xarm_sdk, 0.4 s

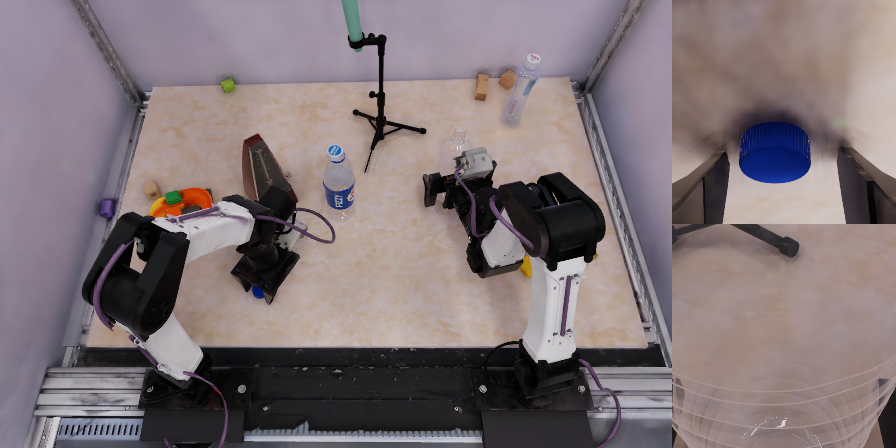R 450 -194 61, 97 24 -7, 24 -97 0, 87. L 198 203 13, -1 0 -100, -50 -86 0, 49. Camera -168 4 952, 48 4 -87, 1 -100 -4
right.set_servo_cartesian([449.5, -194.3, 61.3, -178.0, -85.8, 12.1])
right.set_gripper_position(843)
left.set_servo_cartesian([198.3, 203.2, 12.6, 179.8, 0.8, -30.1])
left.set_gripper_position(474)

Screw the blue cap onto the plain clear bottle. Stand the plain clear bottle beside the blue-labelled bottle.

right.set_servo_cartesian([449.6, -194.3, 61.7, -178.0, -85.9, 12.1])
right.set_gripper_position(457)
left.set_servo_cartesian([197.0, 204.9, 10.5, 179.8, 0.8, -30.1])
left.set_gripper_position(74)
